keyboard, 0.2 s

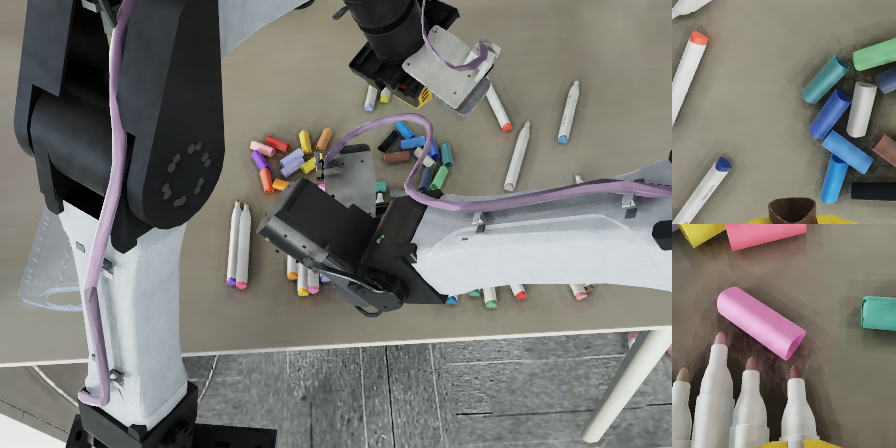R -14 581 364, -11 67 74, 99 1 13, 4. L 81 466 465, 39 91 15, -65 39 -65, 11. Camera 606, -4 85 53, 100 4 0

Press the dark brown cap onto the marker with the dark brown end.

R> d2 r2 s4 x1 L> x11
